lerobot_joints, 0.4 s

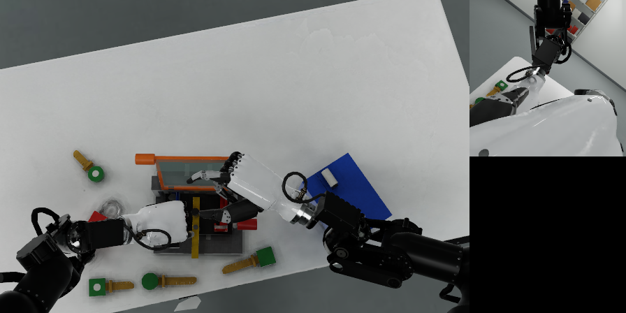R joints 33 -28 26 100 -93 -24 3, 365 33 279, -1 97 -25, 82 15 56, 56, tips -18 109 204, -17 184 218, -32 110 174, -53 115 167, -72 125 156. L joints -64 20 19 -55 125 30 -34, 346 111 50, -16 1 -99, -7 -100 0, 39, tips 29 109 190, 32 184 200, 39 126 148, 60 131 142, 81 134 135. Camera 170 16 1276, 25 -6 -97, -24 -97 0
{"right_j1.pos": 32.5, "right_j2.pos": -28.3, "right_j3.pos": 25.8, "right_j4.pos": 99.7, "right_j5.pos": -93.2, "right_j6.pos": -24.2, "right_j7.pos": 2.9, "right_grip.pos": 62, "right_thumb_x.pos": -17.8, "right_thumb_y.pos": 108.6, "right_thumb_z.pos": 203.7, "right_index_x.pos": -16.5, "right_index_y.pos": 184.4, "right_index_z.pos": 217.6, "right_middle_x.pos": -31.6, "right_middle_y.pos": 109.6, "right_middle_z.pos": 174.0, "right_ring_x.pos": -52.8, "right_ring_y.pos": 115.0, "right_ring_z.pos": 166.8, "right_little_x.pos": -72.0, "right_little_y.pos": 124.9, "right_little_z.pos": 156.4, "left_j1.pos": -64.0, "left_j2.pos": 20.5, "left_j3.pos": 18.8, "left_j4.pos": -55.1, "left_j5.pos": 125.0, "left_j6.pos": 30.3, "left_j7.pos": -33.7, "left_grip.pos": 47, "left_thumb_x.pos": 29.5, "left_thumb_y.pos": 109.3, "left_thumb_z.pos": 189.7, "left_index_x.pos": 32.3, "left_index_y.pos": 183.7, "left_index_z.pos": 200.0, "left_middle_x.pos": 38.6, "left_middle_y.pos": 125.9, "left_middle_z.pos": 148.2, "left_ring_x.pos": 60.3, "left_ring_y.pos": 130.7, "left_ring_z.pos": 141.9, "left_little_x.pos": 81.5, "left_little_y.pos": 134.4, "left_little_z.pos": 135.2}

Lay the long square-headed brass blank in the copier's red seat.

{"right_j1.pos": 31.9, "right_j2.pos": -29.5, "right_j3.pos": 25.6, "right_j4.pos": 100.4, "right_j5.pos": -93.2, "right_j6.pos": -23.9, "right_j7.pos": 2.9, "right_grip.pos": 69, "right_thumb_x.pos": -17.9, "right_thumb_y.pos": 109.4, "right_thumb_z.pos": 203.5, "right_index_x.pos": -16.6, "right_index_y.pos": 184.0, "right_index_z.pos": 217.7, "right_middle_x.pos": -31.6, "right_middle_y.pos": 109.6, "right_middle_z.pos": 174.0, "right_ring_x.pos": -52.8, "right_ring_y.pos": 115.0, "right_ring_z.pos": 166.8, "right_little_x.pos": -72.0, "right_little_y.pos": 124.9, "right_little_z.pos": 156.4, "left_j1.pos": -65.3, "left_j2.pos": 21.9, "left_j3.pos": 18.5, "left_j4.pos": -57.3, "left_j5.pos": 124.8, "left_j6.pos": 29.1, "left_j7.pos": -34.0, "left_grip.pos": 53, "left_thumb_x.pos": 29.4, "left_thumb_y.pos": 109.1, "left_thumb_z.pos": 189.7, "left_index_x.pos": 32.3, "left_index_y.pos": 183.7, "left_index_z.pos": 200.0, "left_middle_x.pos": 38.6, "left_middle_y.pos": 125.9, "left_middle_z.pos": 148.2, "left_ring_x.pos": 60.3, "left_ring_y.pos": 130.7, "left_ring_z.pos": 141.9, "left_little_x.pos": 81.5, "left_little_y.pos": 134.4, "left_little_z.pos": 135.2}
